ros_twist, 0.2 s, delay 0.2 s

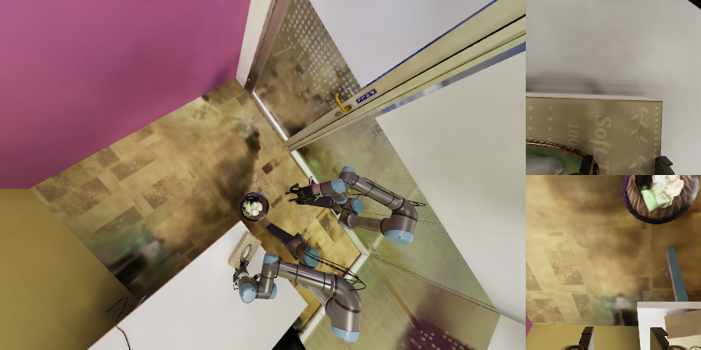R 484 189 989, 18 59 -79, -98 15 -12, 50. L 300 693 801, -1 0 -100, -30 95 0, 53. Camera 806 511 1909, -12 -28 -95, -60 -75 29

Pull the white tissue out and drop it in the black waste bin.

right_twist: {linear: {x: -0.098, y: 0.267, z: -0.045}, angular: {x: 0.23, y: 0.14, z: 0.49}}
right_gripper: {position: 0.050}
left_twist: {linear: {x: -0.002, y: 0.001, z: 0.000}, angular: {x: 0.00, y: 0.00, z: 0.00}}
left_gripper: {position: 0.013}
